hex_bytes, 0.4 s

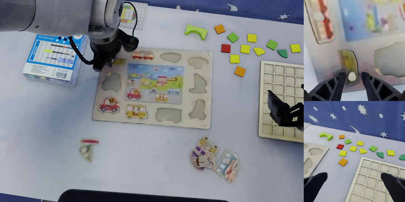R 311 662 250, -18 59 79, 98 3 20, 82. L -117 771 393, -1 100 -1, -25 -1 -97, 24. Camera 794, 0 94 33, 100 0 0

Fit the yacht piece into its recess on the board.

8008008008008008000007FC7F96D7800800800B40
